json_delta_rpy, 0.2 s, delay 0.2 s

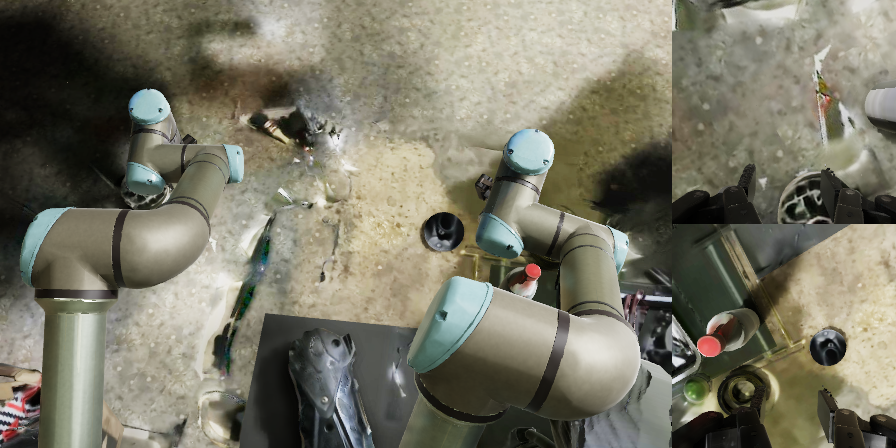R 669 -253 354, 9 -6 -99, 48 88 -1, 45. L 757 454 125, -1 0 -100, -85 52 1, 56. Camera 60 -14 1724, 37 5 -93, 14 -99 0

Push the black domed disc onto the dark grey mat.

{"right": {"position": {"x": 26.4, "y": 5.5, "z": -49.0}, "rotation": {"roll": 1.6, "pitch": 2.5, "yaw": -3.7}}, "left": {"position": {"x": 1.3, "y": 40.8, "z": -1.2}, "rotation": {"roll": 0.4, "pitch": -0.8, "yaw": 5.6}}}
